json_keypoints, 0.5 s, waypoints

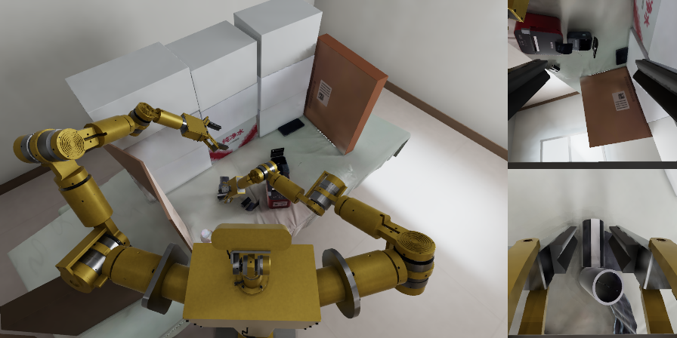R 476 182 29, 21 50 -84, 94 13 32, 38. L 562 139 382, 35 -56 -75, 92 35 17, 90. Camera -193 -15 1255, 56 2 -83, 2 -100 -1
{"right": {"points": [450.1, 122.2, 130.1, 448.5, 178.6, 20.3, 502.9, 186.0, 38.6]}, "left": {"points": [520.2, 206.8, 472.1, 613.0, 158.4, 391.5, 511.3, 119.6, 373.3]}}

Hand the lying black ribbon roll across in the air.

{"right": {"points": [451.1, 124.9, 126.2, 449.4, 181.0, 16.2, 504.4, 188.5, 34.7]}, "left": {"points": [520.3, 206.7, 472.0, 613.3, 158.4, 391.4, 511.0, 119.4, 373.1]}}
